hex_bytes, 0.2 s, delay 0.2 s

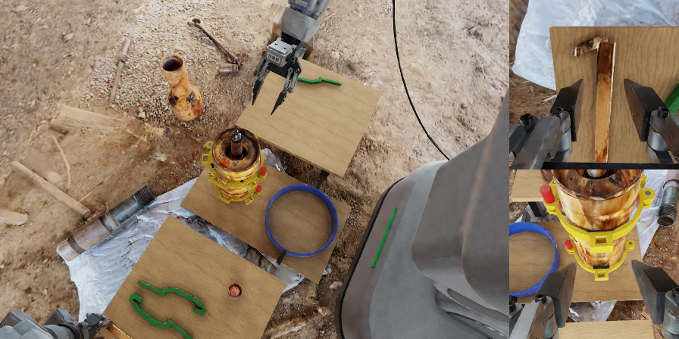R 21 566 386, -38 73 -57, -87 -8 48, 49. L -358 786 -105, 0 100 -1, 47 1 88, 35. Camera 917, 0 93 37, 100 0 0

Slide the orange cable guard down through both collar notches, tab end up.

80080080080080080080A80F80A8357F38077F0A5F
